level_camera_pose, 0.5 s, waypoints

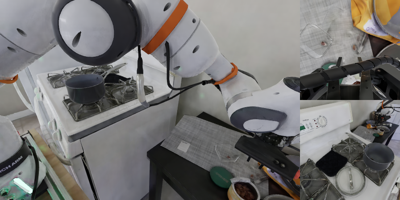R 396 462 341, 18 97 15, 64 0 -77, 36. Camera 404, 1 52 86, 100 -2 0
R599615335518597515564500423036

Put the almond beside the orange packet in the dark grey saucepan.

R608625337521596518566500425035
